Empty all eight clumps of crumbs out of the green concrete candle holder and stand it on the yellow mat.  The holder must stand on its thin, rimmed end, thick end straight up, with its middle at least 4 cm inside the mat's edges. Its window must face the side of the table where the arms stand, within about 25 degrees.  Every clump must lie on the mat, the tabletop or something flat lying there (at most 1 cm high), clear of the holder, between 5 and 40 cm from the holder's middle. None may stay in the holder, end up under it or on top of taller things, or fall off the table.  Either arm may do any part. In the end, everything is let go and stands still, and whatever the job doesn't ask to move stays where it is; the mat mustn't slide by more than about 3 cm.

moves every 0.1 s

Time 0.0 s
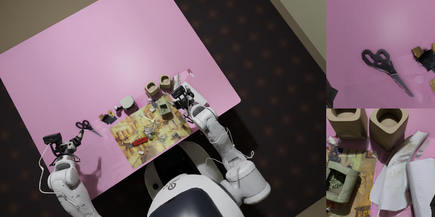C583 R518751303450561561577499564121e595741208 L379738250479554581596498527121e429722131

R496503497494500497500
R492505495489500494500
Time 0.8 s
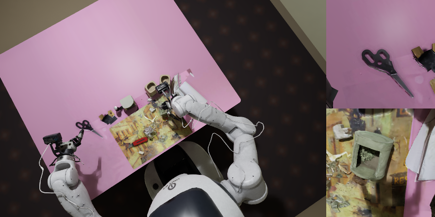C583 R506763293473594520584513553121e594722253 L379738250479554581596498527121e429722131

R491524500480511487500
R486523497480511491500
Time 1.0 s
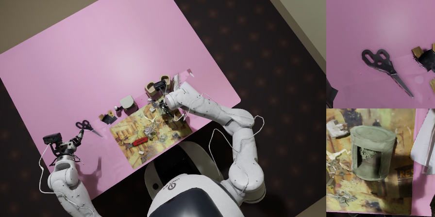C583 R504768292482598507589513544121e589715260 L379738250479554581596498527121e429722131

R487519495484509494500
R492514499489508496500
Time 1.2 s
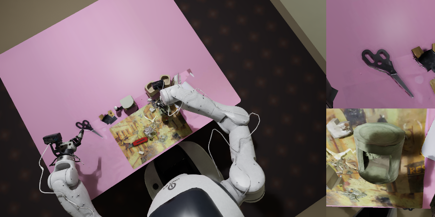C583 R502772291486599498592514537121e583713262 L379738250479554581596498527121e429722131

R496507499494504498500
R499502500
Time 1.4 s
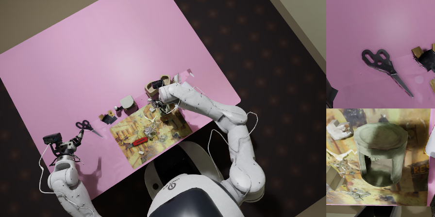C583 R501773291487599495593514535121e581713263 L379738250479554581596498527121e429722131

hold
hold
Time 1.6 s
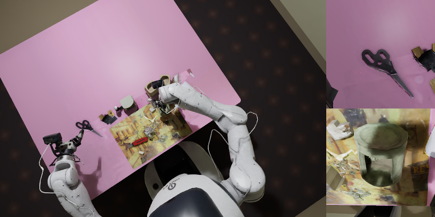C583 R501773291487599495593514535121e581713263 L379738250479554581596498527121e429722131

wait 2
R501511493499501500487
R503521487498502499487
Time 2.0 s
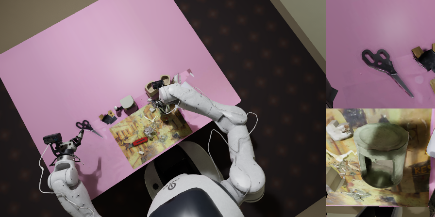C583 R502776290487599494593514534113e581713262 L379738250479554581596498527121e429722131

R503519487498502499492
R500516492e502499501
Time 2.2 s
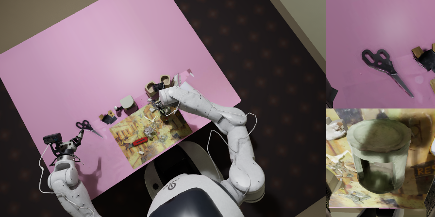C583 R502779287487599493594515532108e582715261 L379738250479554581596498527121e429722131

R499516496e500496503
R502517500
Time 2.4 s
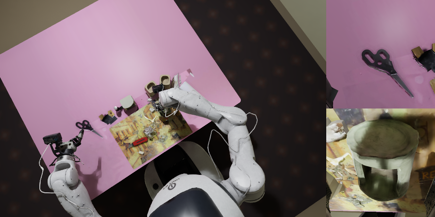C583 R501783287487599493594514532108e582714262 L379738250479554581596498527121e429722131

R501512500500500499500
R500510498
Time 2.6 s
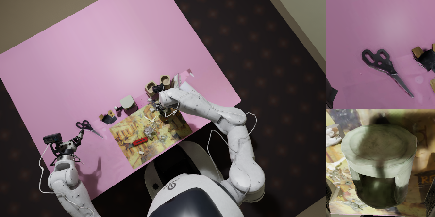C583 R501785287488599493594514532108e581715261 L379738250479554581596498527121e429722131

R499509499
R500509499e499497502
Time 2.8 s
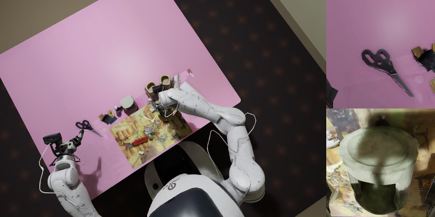C583 R501786286488599492594514532108e581715261 L379738250479554581596498527121e429722131

R499508499e499496503
R501507502
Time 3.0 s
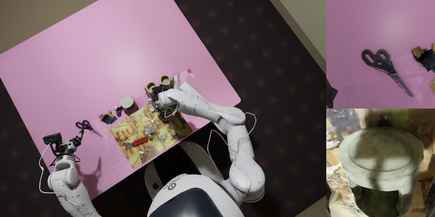C583 R501788286488599492594514532108e581714262 L379738250479554581596498527121e429722131

R500506502
R499504500499500500460
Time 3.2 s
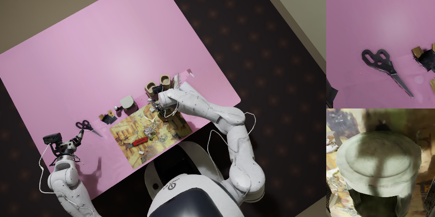C583 R501789286488599493594514532102e580715261 L379738250479554581596498527121e429722131

R500503499499500500460
R501502499500500500460
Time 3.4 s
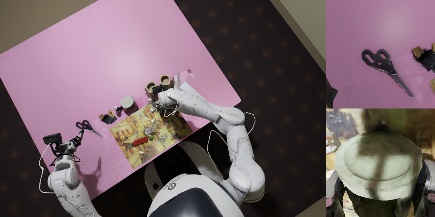C583 R501789286488599492594514532075e580715261 L379738250479554581596498527121e429722131

R500501499500500500460
R500501499500500500460e501496503
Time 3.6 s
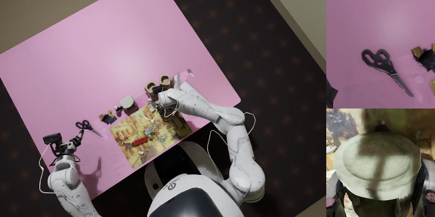C583 R501789286488599492594514532074e580714262 L379738250479554581596498527121e429722131

R500501500500500500460e501496503
R502501501500500500460
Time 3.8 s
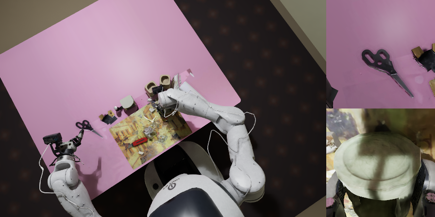C583 R501789286488599492594514532074e580714262 L379738250479554581596498527121e429722131

hold
hold
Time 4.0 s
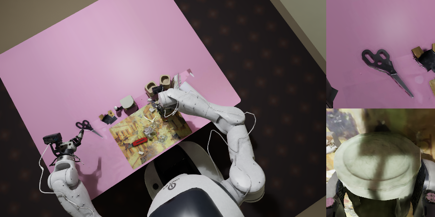C583 R501789286487599492594515532074e580714262 L379738250479554581596498527121e429722131

hold
hold
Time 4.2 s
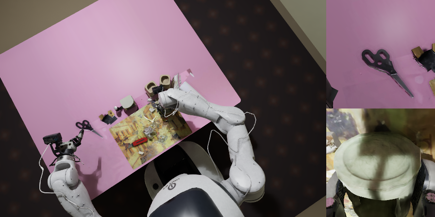C583 R501789286487599492594515531074e580714262 L379738250479554581596498527121e429722131

hold
R502492498507495502490
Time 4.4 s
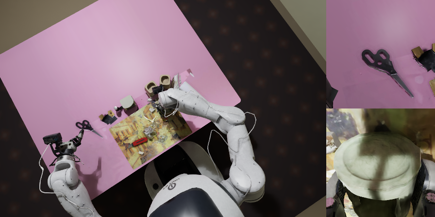C583 R501789286487599493593514533074e582714262 L379738250479554581596498527121e429722131

R504484495514490505490
R506483487519487510490
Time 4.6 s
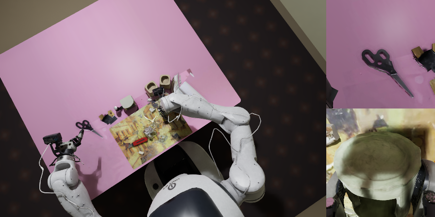C583 R503786286483598504590513542074e588714261 L379738250479554581596498527121e429722131

R507485481521486514490
R511488476522486515490
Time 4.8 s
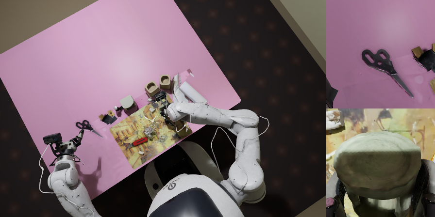C583 R505784283473594518584514552074e599714257 L379738250479554581596498527121e429722131

R511489475523486515490
R512491473522487515490e551502466
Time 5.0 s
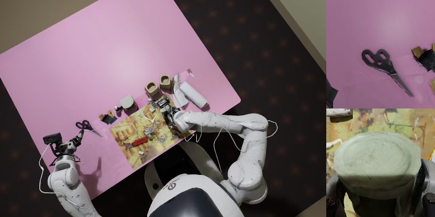C583 R507782279460586531577513563074e609714252 L379738250479554581596498527121e429722131

R513492472522488516490e548498464
R515495472521491518490
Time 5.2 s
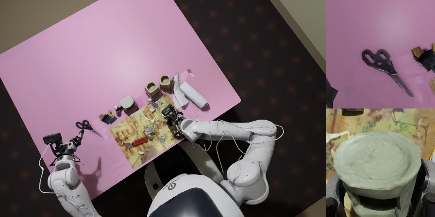C583 R509780274447574542570510571074e619714245 L379738250479554581596498527121e429722131

R518499470520493518490
R519501470520494519490
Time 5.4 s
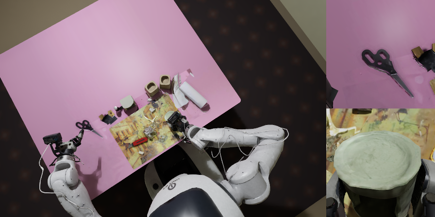C583 R512779270435558550565508575074e626712239 L379738250479554581596498527121e429722131

R518502469521494520490
R518506473519496518490
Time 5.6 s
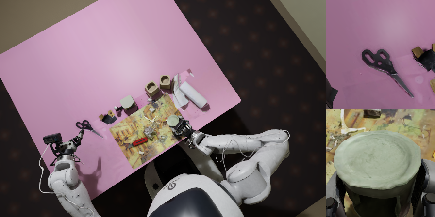C583 R516779264426539554561505579074e629711234 L379738250479554581596498527121e429722131

R515508476518497518490
R509508483516499516490e495524470
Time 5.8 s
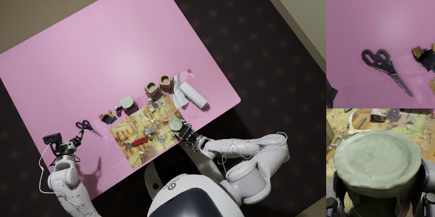C583 R518780260421522557558502581074e629715229 L379738250479554581596498527121e429722131

R507511488513501514490e489527471
R504510496509501511490
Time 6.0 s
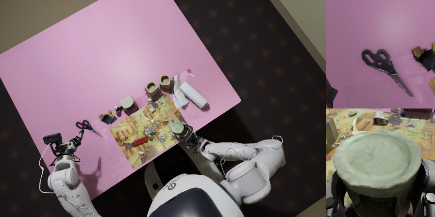C583 R520782257419510558558501581074e628719224 L379738250479554581596498527121e429722131

R501510500507501507490
R499504502504501504540
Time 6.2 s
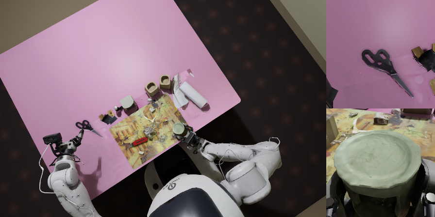C583 R520784257419505559559500581076e626722222 L379738250479554581596498527121e429722131

R497501503501501502540
R498499503500500500537
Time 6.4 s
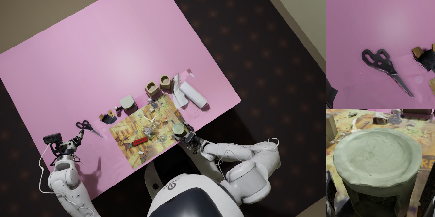C583 R520785257419504559559500581105e625723221 L379738250479554581596498527121e429722131

R498497503500500501518
R498497503
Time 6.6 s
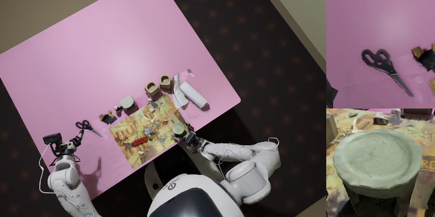C583 R520784257419504558558500581115e625723221 L379738250479554581596498527121e429722131

R498498502
R498499502
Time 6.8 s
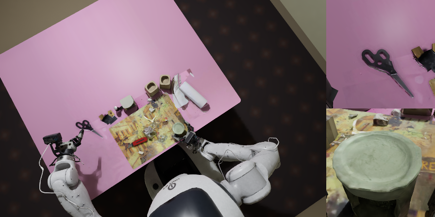C583 R520784257419504559559500581116e625723221 L379738250479554581596498527121e429722131

hold
hold
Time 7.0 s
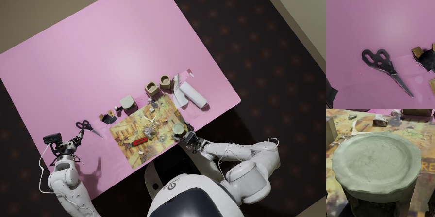C583 R520784257419504559559500581116e625723221 L379738250479554581596498527121e429722131

hold
hold
R500498498496491493500
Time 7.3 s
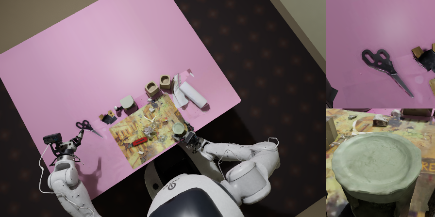C583 R520785257418506557557501582116e626721223 L379738250479554581596498527121e429722131

R501497496492482486500
R502492498494477483500
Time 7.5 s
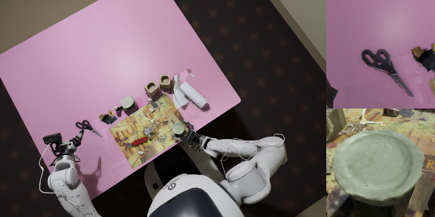C583 R520784256412519544545500590116e630714229 L379738250479554581596498527121e429722131

R501492497495477484500
R501492498496477485500
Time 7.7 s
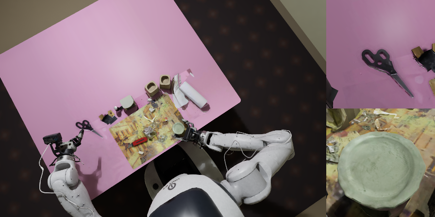C583 R520784255409531527529500596116e632706236 L379738250479554581596498527121e429722131

R501492499497476485500
R501492501500475485500
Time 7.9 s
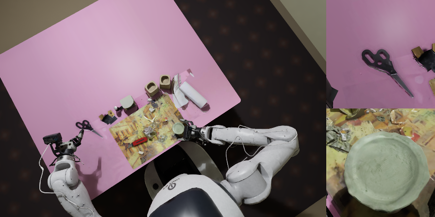C583 R520783253410542509511501599116e633700240 L379738250479554581596498527121e429722131

R500492504502475487500
R499493504502474489500
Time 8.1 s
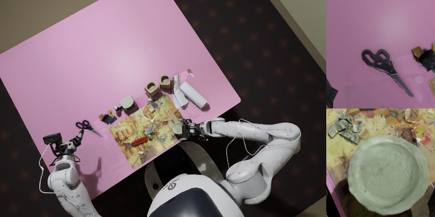C583 R520782252414550491491501600116e632697243 L379738250479554581596498527121e429722131

R498494504503474490500
R497496505504474492500
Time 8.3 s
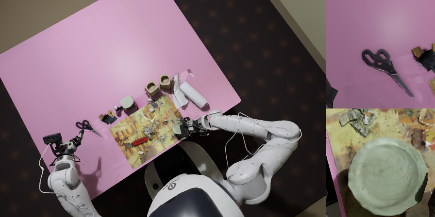C583 R521781251421556475471502596116e630698245 L379738250479554581596498527121e429722131

R496496503504473495500
R496498503504473496500
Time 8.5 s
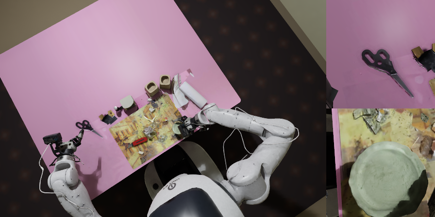C583 R521781251430560461452501588116e626701247 L379738250479554581596498527121e429722131

R495498502504473497500
R494498503502485500460
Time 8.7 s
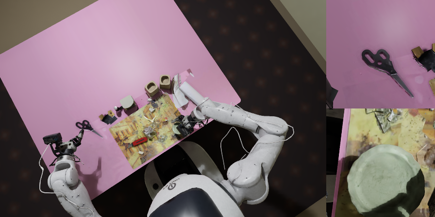C583 R520780251438561451438500579110e622705250 L379738250479554581596498527121e429722131

R496499504501497501460
R501502500500500499460
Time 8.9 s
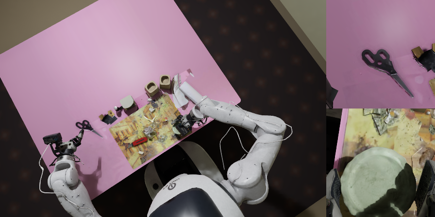C583 R519780251438561450437500578082e621705250 L379738250479554581596498527121e429722131

R501502499500500499460e499495504
R501502500500500500460e499495504
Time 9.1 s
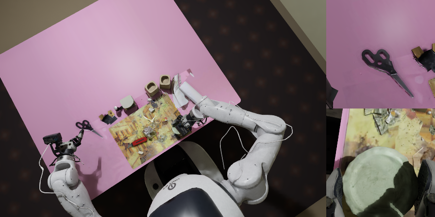C583 R519780251439561450437500578079e621705251 L379738250479554581596498527121e429722131

R502502500500500500460
R502502500500500499460
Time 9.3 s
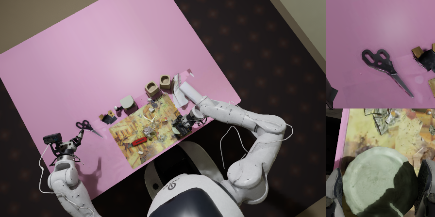C583 R519780251438561450437500578079e621704251 L379738250479554581596498527121e429722131

R501502500
hold
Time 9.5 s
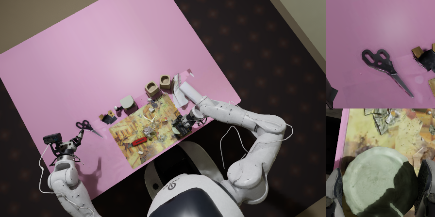C583 R519780251439561450437500578079e621704251 L379738250479554581596498527121e429722131

hold
hold
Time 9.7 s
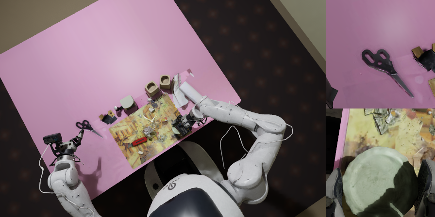C583 R519780251439561450437500578079e621704251 L379738250479554581596498527121e429722131

hold
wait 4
R498491504501501500490
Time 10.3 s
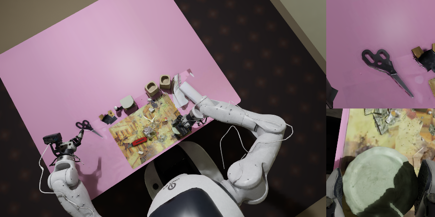C583 R519780251439562450437500578079e621704252 L379738250479554581596498527121e429722131

R495482509502501501490
R485480524504502503490
